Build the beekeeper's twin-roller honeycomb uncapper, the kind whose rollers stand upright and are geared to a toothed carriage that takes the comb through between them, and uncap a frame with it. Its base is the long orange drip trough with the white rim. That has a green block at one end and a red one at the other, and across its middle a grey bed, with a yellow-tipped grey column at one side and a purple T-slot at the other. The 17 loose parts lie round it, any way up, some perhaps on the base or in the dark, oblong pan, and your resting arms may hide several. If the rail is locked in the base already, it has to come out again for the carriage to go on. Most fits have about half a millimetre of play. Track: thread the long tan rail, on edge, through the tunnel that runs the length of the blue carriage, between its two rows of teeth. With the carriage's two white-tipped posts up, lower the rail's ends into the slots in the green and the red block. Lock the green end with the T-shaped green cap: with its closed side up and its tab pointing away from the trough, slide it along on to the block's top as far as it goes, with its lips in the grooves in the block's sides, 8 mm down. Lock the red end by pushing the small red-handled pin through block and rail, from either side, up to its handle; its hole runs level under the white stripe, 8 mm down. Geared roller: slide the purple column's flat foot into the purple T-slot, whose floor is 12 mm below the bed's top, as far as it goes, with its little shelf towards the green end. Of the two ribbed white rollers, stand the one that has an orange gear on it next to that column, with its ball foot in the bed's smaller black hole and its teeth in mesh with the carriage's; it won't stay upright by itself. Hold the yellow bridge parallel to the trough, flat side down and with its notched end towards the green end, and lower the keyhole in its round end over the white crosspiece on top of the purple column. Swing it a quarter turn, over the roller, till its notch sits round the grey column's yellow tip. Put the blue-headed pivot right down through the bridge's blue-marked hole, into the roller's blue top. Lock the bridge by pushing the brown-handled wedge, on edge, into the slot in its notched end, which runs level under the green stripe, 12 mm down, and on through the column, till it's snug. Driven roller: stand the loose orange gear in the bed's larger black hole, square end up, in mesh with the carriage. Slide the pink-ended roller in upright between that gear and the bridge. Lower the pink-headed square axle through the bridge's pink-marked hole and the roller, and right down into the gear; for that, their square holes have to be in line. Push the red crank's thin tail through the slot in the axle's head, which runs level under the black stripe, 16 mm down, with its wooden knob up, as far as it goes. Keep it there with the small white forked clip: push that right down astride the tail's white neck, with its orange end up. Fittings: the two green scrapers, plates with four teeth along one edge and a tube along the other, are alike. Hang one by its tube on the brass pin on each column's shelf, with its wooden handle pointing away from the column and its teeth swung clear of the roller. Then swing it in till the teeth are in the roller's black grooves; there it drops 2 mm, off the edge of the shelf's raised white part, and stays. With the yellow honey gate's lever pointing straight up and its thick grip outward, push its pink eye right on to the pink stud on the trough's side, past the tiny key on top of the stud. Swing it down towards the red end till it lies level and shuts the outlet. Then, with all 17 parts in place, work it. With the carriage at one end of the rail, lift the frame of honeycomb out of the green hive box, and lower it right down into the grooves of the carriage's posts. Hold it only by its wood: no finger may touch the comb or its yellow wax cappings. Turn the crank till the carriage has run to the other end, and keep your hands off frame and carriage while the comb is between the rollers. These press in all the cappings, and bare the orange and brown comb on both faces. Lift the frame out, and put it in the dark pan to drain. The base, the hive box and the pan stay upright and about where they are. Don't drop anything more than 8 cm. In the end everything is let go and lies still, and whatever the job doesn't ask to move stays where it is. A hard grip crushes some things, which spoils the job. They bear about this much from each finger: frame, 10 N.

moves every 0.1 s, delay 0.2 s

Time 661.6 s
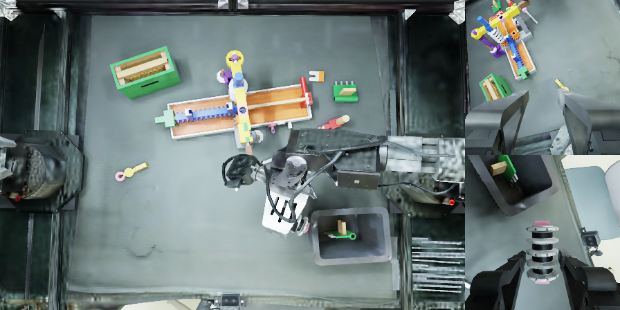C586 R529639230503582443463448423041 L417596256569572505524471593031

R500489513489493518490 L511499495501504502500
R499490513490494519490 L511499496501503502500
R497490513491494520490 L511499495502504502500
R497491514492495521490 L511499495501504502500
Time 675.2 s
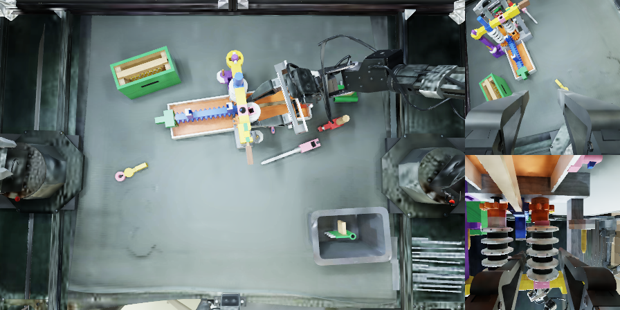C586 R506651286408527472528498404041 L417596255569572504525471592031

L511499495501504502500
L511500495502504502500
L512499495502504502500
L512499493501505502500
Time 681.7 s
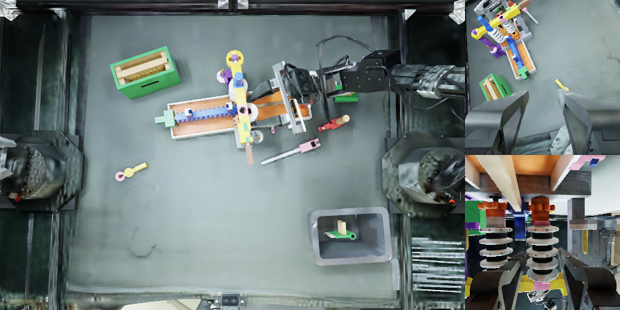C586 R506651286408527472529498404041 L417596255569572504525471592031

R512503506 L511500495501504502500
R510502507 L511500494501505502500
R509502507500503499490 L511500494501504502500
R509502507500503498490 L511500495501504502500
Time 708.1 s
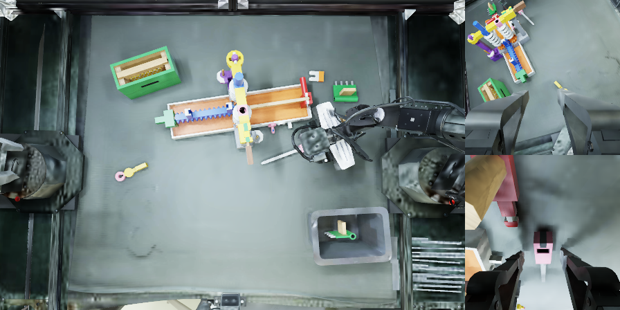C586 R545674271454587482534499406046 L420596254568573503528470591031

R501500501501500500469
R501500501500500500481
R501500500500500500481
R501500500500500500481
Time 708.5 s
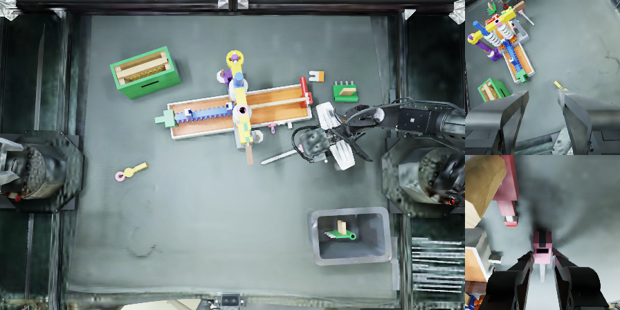C586 R544674271454587482534499406020 L420596254568573503528470591032

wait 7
R500484501
R501469500
R499454504500505502490
R496446509500509505490
R495451512498514505490
R494458513495518505490
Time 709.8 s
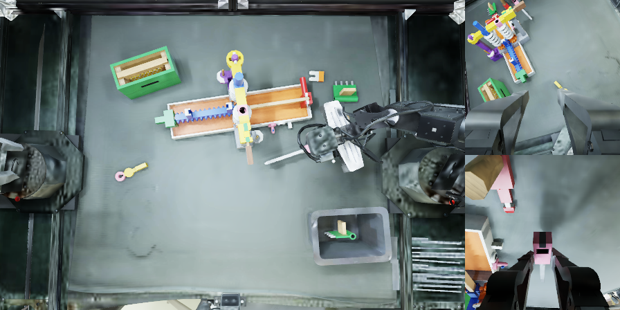C586 R547662270453587483529497404020 L420596254568573503528470591032

R492464512494519505490
R491466512493519505490
R491469510492519505490
R490469511491519505490
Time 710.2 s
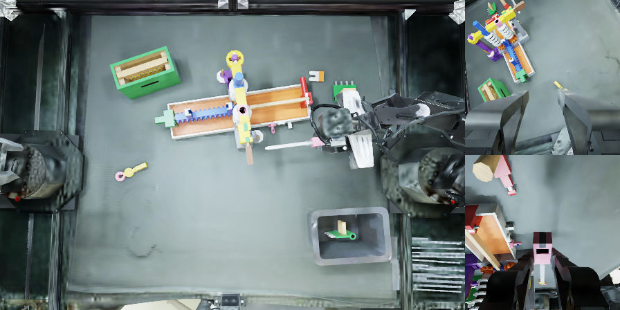C586 R547651272447583486507488401020 L420596254568573503528470591032

R490470510491519505490
R490470510490519505490
R489470509490518505490
R489470508490518505490
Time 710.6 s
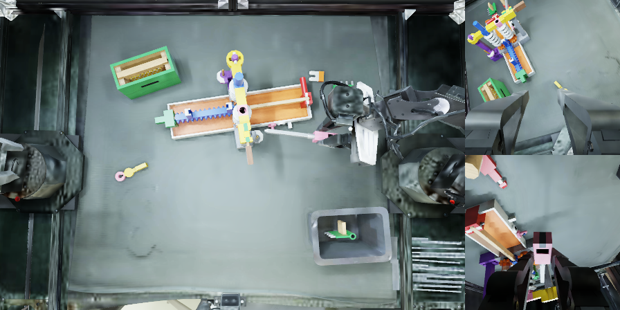C586 R546644272441580489484475404020 L420596254568573503528470591032

R489470507489518505490
R489470508489517505490
R489471508488517505490
R489471508488517506490
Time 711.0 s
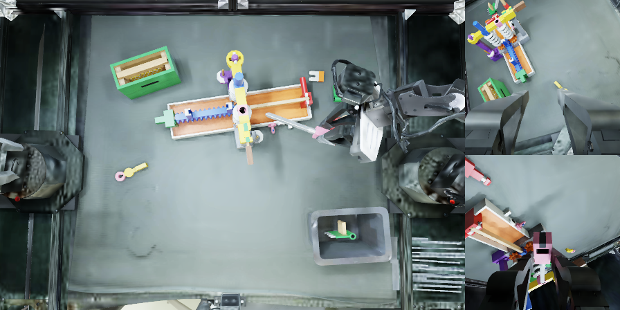C586 R544637272437577490465460415020 L420596254568573503528470591032

R489471507488517506490
R489471507488517505490
R488471507487516505490
R488471507487515505490
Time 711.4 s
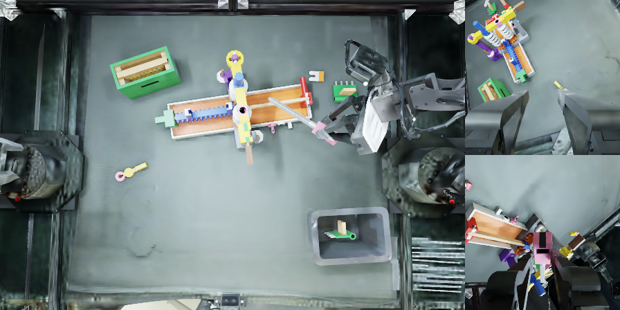C586 R542630272432573491450445433020 L420596254568573503528470591032

R489472507487515505490
R489472507487515505490
R488471507486515505490
R488471507486515504490
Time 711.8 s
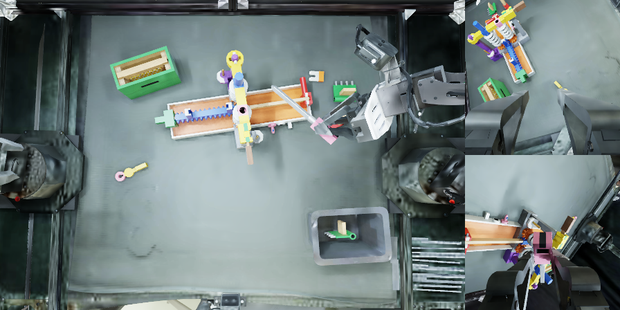C586 R540624272428569491441433455020 L420596254568573503528470591032

R488472506486514504490
R488473506486514504490
R487474506485514504490
R487475507484513504490
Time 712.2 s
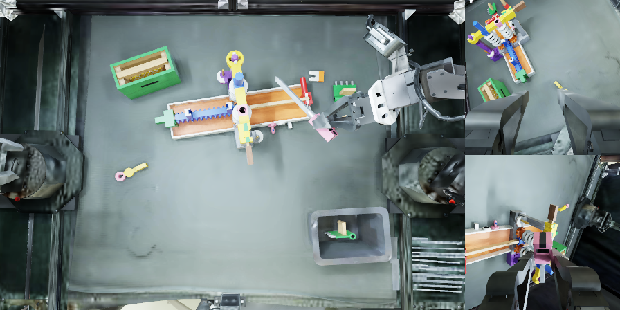C586 R537617271425566490437425481020 L420596254568573503528470591032

R487475507485513504490
R487476507484513503490
R486476507484512503490
R486476507484512503490
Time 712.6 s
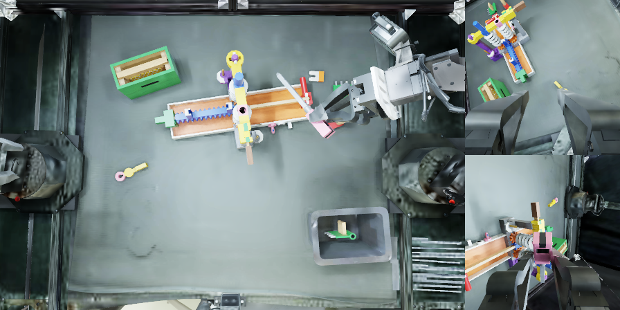C586 R533611271422562489437423508020 L420596254568573503528470591032

R486476507484512503490
R486477507484512503490
R486477507484511502490
R485478507483511502490
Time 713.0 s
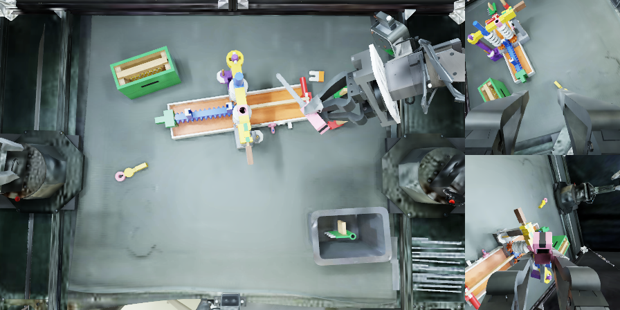C586 R529605271420558488441427535020 L420596254568573503528470591032

R484479508483510502490
R484480508483510502490
R484481508483510502490
R484481508483510502490
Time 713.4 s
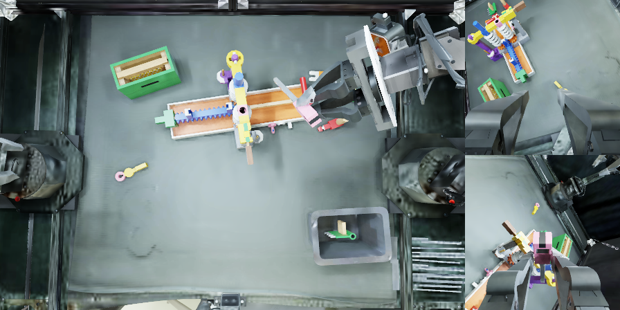C586 R524600272418556485447438558020 L420596254568573503528470591032

R483482508482510501490
R482484509482510500490
R481486509482509500490
R480487508482508500490
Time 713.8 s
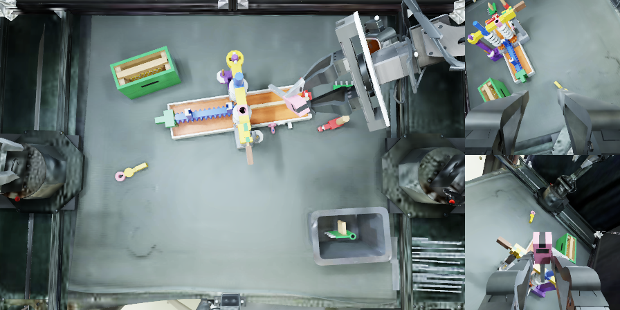C586 R519596274417553482455456578020 L420596254568573503528470591032

R479490508482508500490
R478492508482508500490
R476498508482507499490
R474502507482506498490
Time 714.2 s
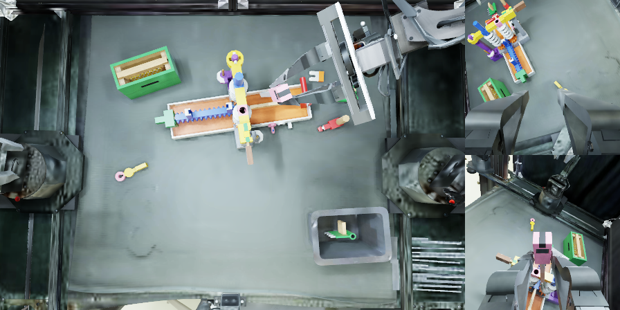C586 R513595277417551479463478590020 L420596254568573503528470591032

R480499504489504499490
R484501502493502500490
R486502502495501501490
R487504502496501500490
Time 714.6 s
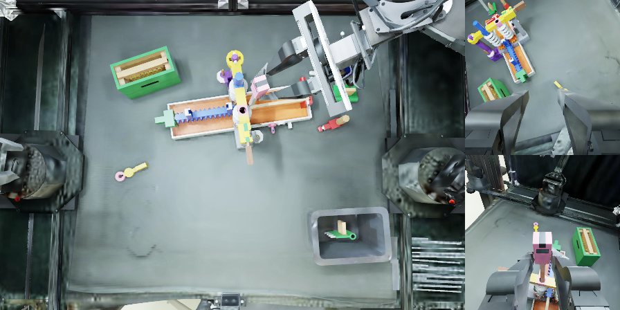C586 R507598279417550475468495595020 L420596254568573503528470591032

R488501502497501500490
R491497501
R493496501
R494496501
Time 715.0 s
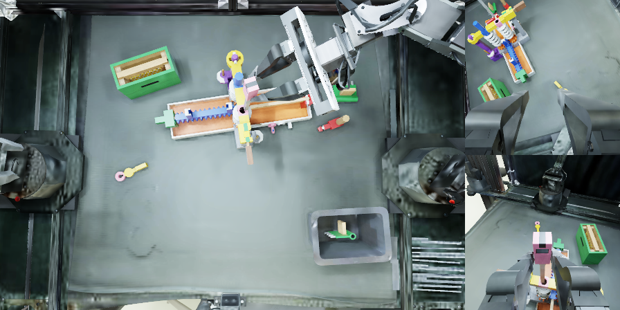C586 R504602280418551473469501595020 L420596254568573503528470591032

R494499500
R495500499
R496502499
R497503499
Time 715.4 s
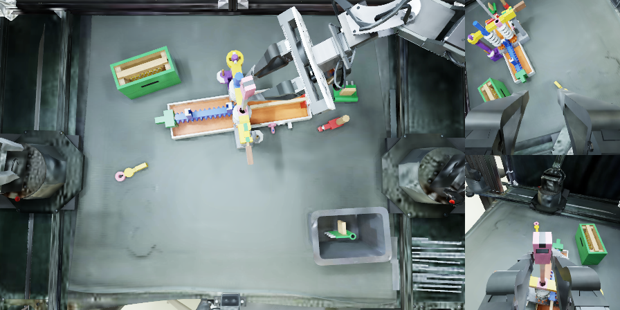C586 R503603281418550473469501595020 L420596254568573503528470591032

R497501499
R497498499
R497496499
R497496499
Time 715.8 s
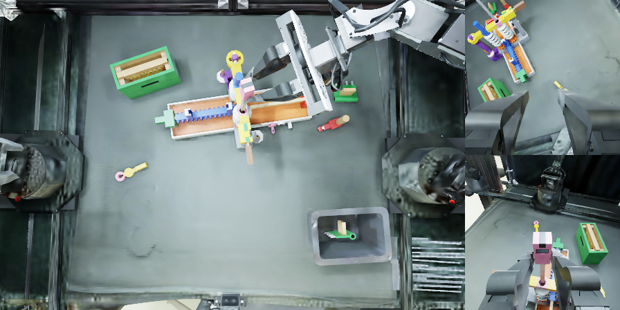C586 R503605281418550473469501595020 L420596254568573503528470591032

R497496499
R497496499
R497496499
R497496499
R497496499
R498496499
R498495499
R499496500
R499497500
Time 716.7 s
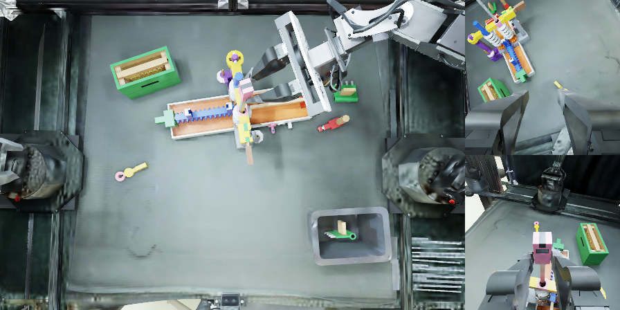C586 R503604280418550473469501595020 L420596254568573503528470591032

R499497500
R499496500
R499497500
R499497501
R499496500
R499497500
R499496500
R499497500
R499497500
R499497500
R499497500
R499497500
R499497501
R499497501
R499497501
R499497501
R500498500
R500498501
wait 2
R501501501500500499490
R501504501
R501504501
R501503501
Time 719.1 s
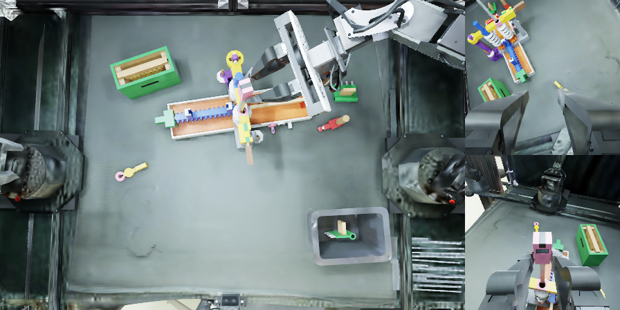C586 R503604280418550473469500595020 L420596254568573503528470591032

R501503501
R501503501
R501503501
R501503501
R501503501
R501503501
R501503500
R501502501
R501502500
R501502500
hold
R501502500
R501502499
R501502499
R501502500
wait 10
R500501500
R501502500500500499490
R501504499
R501504500
R500503500
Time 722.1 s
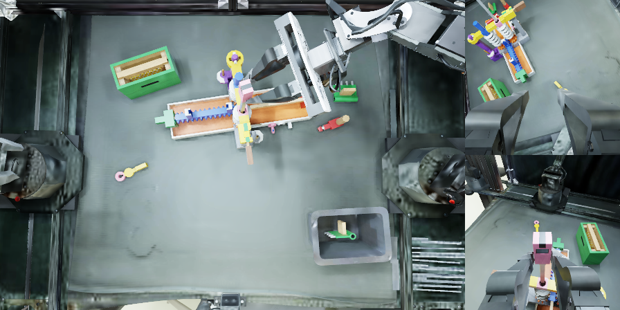C586 R503605280418551473469500595020 L420596254568573503528470591032

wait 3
R499502500
R499502500
R500502499
hold
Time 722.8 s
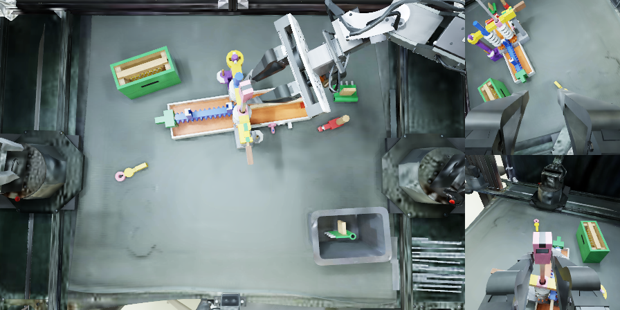C586 R503606280418551473469500595020 L420596254568573503528470591032

hold
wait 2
R499503499500499500507
R499506499
R499507500
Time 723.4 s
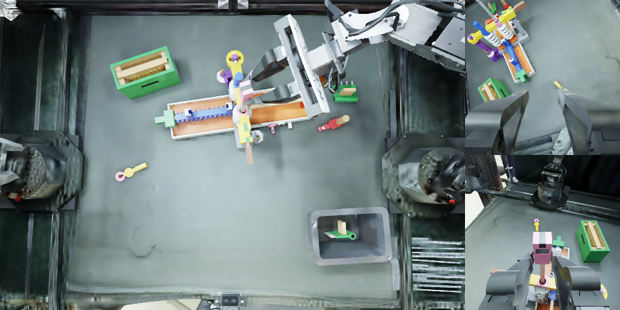C586 R503607280418551473469500595020 L420596254568573503528470591032

R500508500
R500508500
R500508500
R500507500
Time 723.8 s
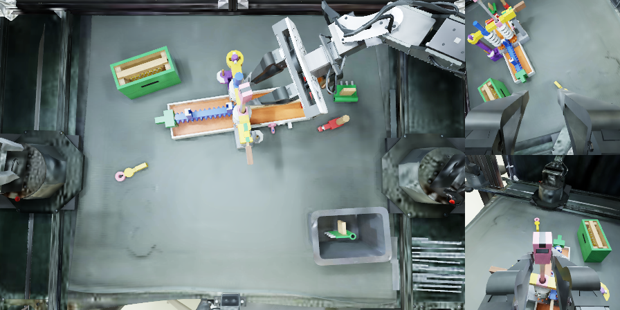C586 R503610280419551473468500595020 L420596254568573503528470591032

R500507500
R500508500
R500508500
R500508500
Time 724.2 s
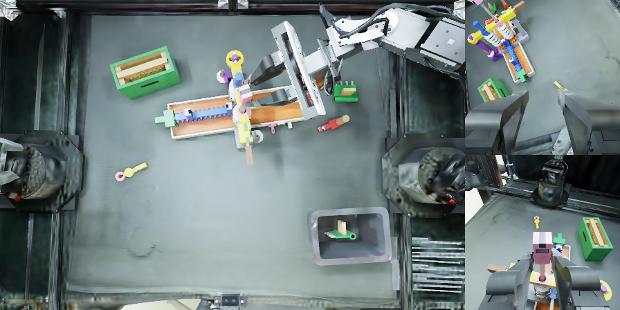C586 R503612280419551473468500595020 L420596254568573503528470591032

R500507500
R500507500
R500508500
R500508499
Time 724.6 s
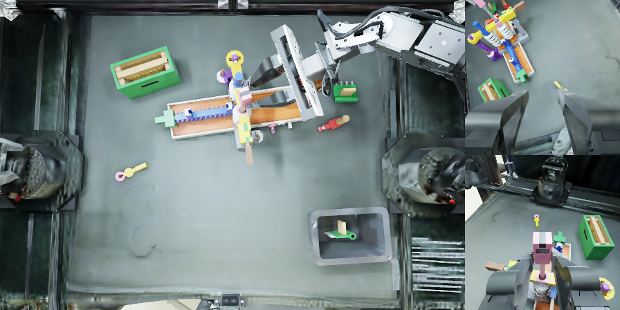C586 R503615280419551473468500595020 L420596254568573503528470591032

R500508499
R500508499
R500507499
R500508499
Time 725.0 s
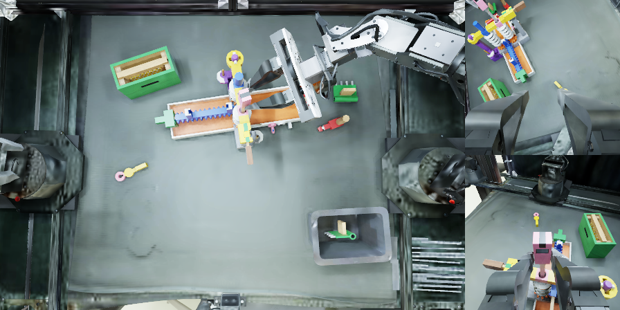C586 R503617280419551473469500595020 L420596254568573503528470591032

R500508499
R500508499
R500508499
R500509499
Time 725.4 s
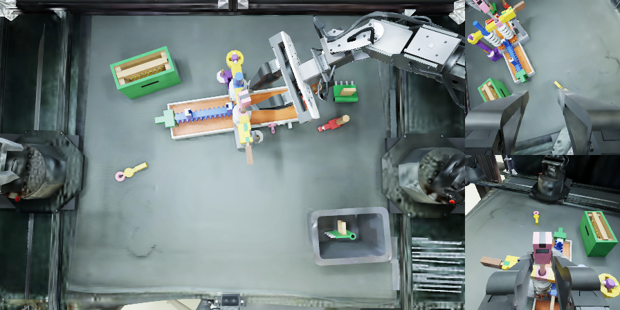C586 R503620281419551473469500595020 L420596254568573503528470591032

R500507499
R500508499
R500508499
R500507498
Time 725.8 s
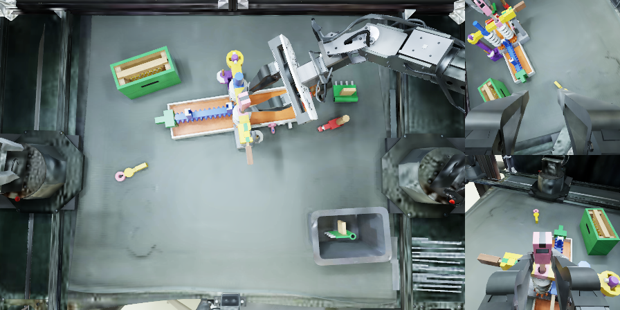C586 R503622281419551473469500595020 L420596254568573503528470591032

R500508498
R500508498
R500508498
R500507498
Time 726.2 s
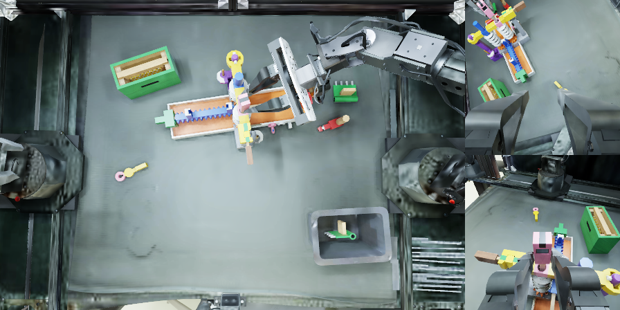C586 R503625281418551473469500595020 L420596254568573503528470591032

R500508498
R500508498
R500508498
R500508498
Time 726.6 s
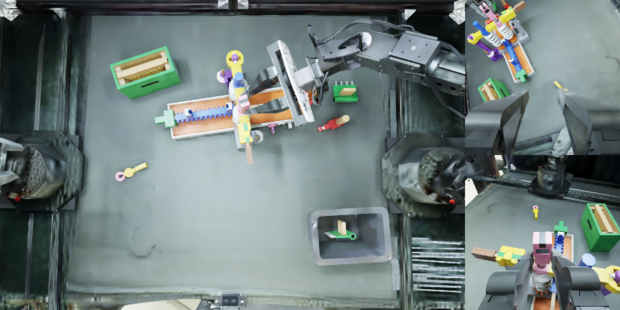C586 R503628281418551473469500595020 L420596254568573503528470591032

R500507498
R500506499
R501506499
R501506499
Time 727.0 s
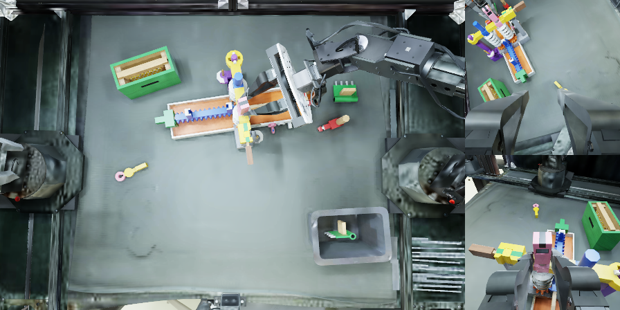C586 R503630280419551473469500595020 L420596254568573503528470591032

R500505499
R500503499
R500502499
hold
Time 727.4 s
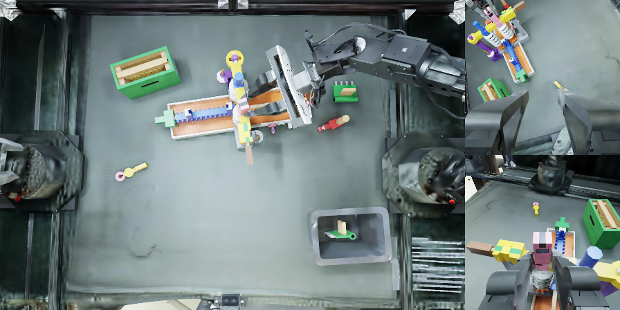C586 R503631280419551473469501595020 L420596254568573503528470591032

hold
R501502499
R501503498
R501503499
R501504499
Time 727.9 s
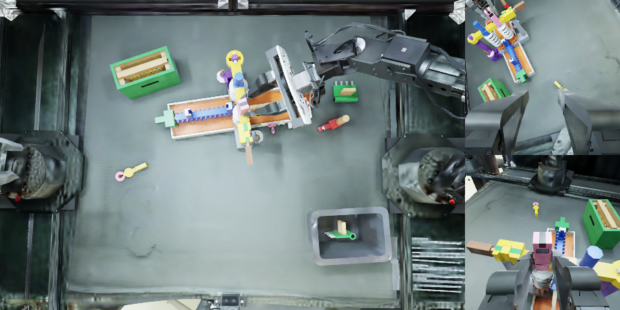C586 R503631280418551473469500595020 L420596254568573503528470591032

R501503499
R501504499
R501504499
R501504499
R501504499
R501504499
R501504499
R501504499
R501504498
R501504499
R501503499
R501504499
R501504499
R501504499
R501504498
R501504499
R501504499
R501504499
R501503499
R501503499
R501504499500498500500
R501503499500495500500
R502504498500493499500
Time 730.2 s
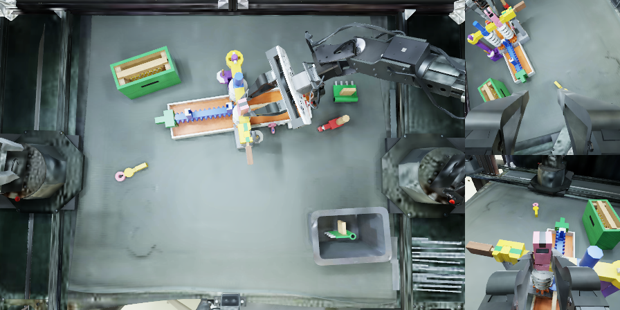C586 R502631280418550473469500595020 L420596254568573503528470591032

R502504500501492499500
R501503500501492499500
R502504499501492499500
R501504499501498499500
